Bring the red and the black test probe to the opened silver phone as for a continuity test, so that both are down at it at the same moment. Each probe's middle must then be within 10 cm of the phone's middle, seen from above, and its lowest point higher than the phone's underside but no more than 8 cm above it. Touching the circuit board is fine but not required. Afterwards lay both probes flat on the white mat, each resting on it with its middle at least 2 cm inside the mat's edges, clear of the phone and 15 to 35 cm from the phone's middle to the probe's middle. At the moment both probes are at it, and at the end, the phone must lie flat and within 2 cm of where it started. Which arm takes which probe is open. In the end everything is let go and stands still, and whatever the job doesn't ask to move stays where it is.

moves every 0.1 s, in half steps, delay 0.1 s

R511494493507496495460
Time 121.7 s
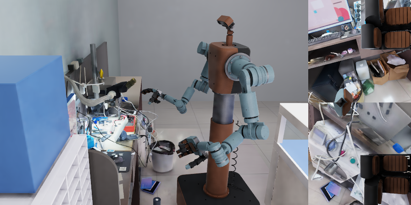C521 R491699797439573469533489406145e587665800 L540716597422547458457509590147e622669591 E500545

R520484482511490491460
R531478474514484488494
R540476469520482484500
R542474469520480484500
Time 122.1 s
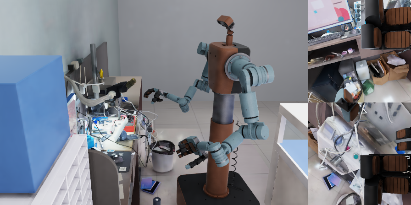C521 R497697793449582473540495409100e591666806 L540716597422547458457509590147e622669591 E500545

R542474467520480484500
R544474467520480484500
R544474467520480482500
R542474469518482482500
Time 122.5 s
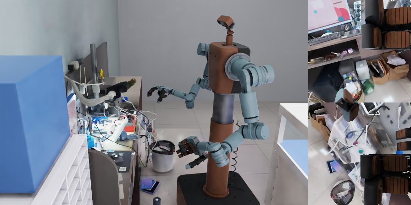C521 R507692787465592483553504415100e596665814 L540716597422547458457509590147e622669591 E500545

R542474467520480482500
R544474467520480482500
R544474467518480484500
R540476469518482484500
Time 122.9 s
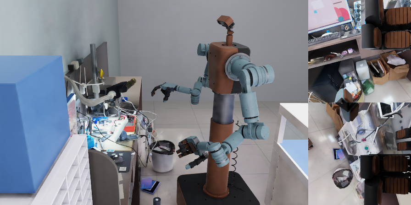C521 R517687781482598495565509425100e600664818 L540716597422547458457509590147e622669591 E500545

R536478472516484486500
R525482475509488489500
R521486480509490493500
R510490487504494499500
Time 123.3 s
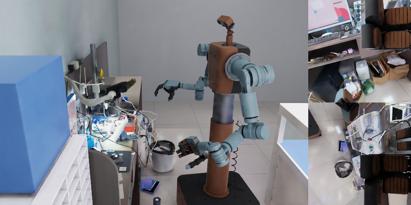C521 R524684776492599507574510433100e601664819 L540716597422547458457510590147e622669591 E500545

R501496494
R498496498
R498496498
R496496498
R496496498
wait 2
B504503505
B508506510
B512509515
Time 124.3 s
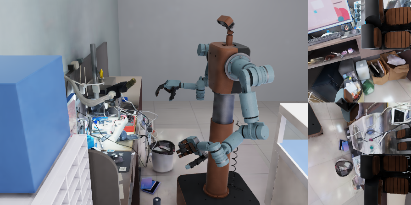C521 R525683775493599508575510435100e601664819 L540716597422547458457510590147e622669590 E500545

B514511517
B515512519
B515512519
B515512519
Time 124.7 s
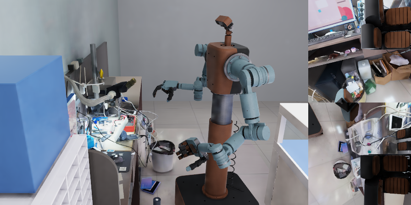C521 R520683769493599507577510437100e594664816 L540716592423547456454510589147e623669588 E500545

B515512519
B515512520
B515512520
B515513520
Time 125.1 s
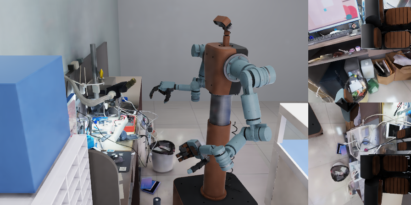C521 R514683762492599507580510440100e587664811 L541716586425547453451510587147e623669585 E500545

B514513519
B514513519
B515512519
B515512519
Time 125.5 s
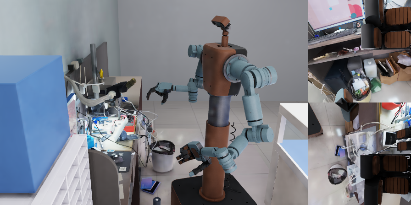C521 R508683754492599507582510443100e579664806 L542716579427547450448510585147e624669581 E500545

B515512520
B515512520
B515512520
B515512519
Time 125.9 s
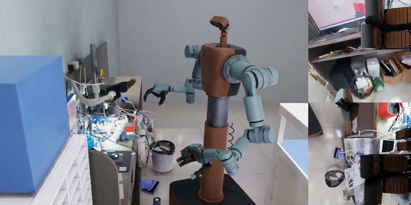C521 R503683747492599507584510446100e572664801 L543716573429547447445510583147e625669578 E500545

B515512519
B515512519
B515512519
B515512520
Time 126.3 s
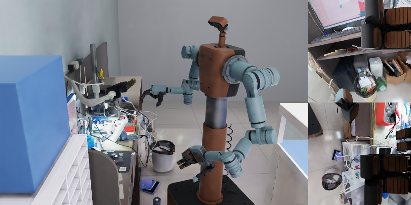C521 R498683739492599506586510449100e564664796 L544716567431547445442510581147e626669575 E500545

B515512519
B515512519
B515512519
B515512520
